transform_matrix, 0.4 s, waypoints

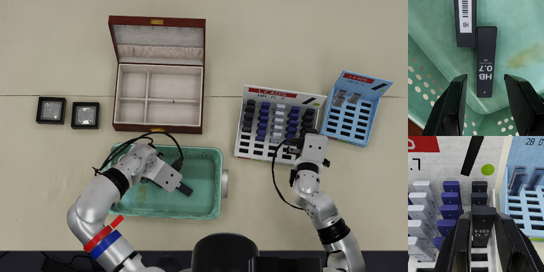R 377 -205 117, 92 -13 -36, -14 -99 1, 19. L 286 174 46, -1 -2 -100, -85 53 -1, 34. Camera 1 35 1367, 28 1 -96, 3 -100 0
right matrix: 0.354 -0.139 0.925 0.377 -0.042 -0.990 -0.133 -0.205 0.934 0.009 -0.357 0.117; gripper: 0.019
left matrix: -0.528 -0.849 -0.006 0.286 -0.849 0.528 -0.019 0.174 0.019 -0.005 -1.000 0.046; gripper: 0.034

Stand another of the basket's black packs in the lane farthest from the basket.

right matrix: 0.354 -0.137 0.925 0.377 -0.040 -0.991 -0.131 -0.204 0.935 0.009 -0.356 0.113; gripper: 0.006
left matrix: -0.522 -0.853 -0.008 0.285 -0.853 0.522 -0.014 0.174 0.016 0.000 -1.000 0.031
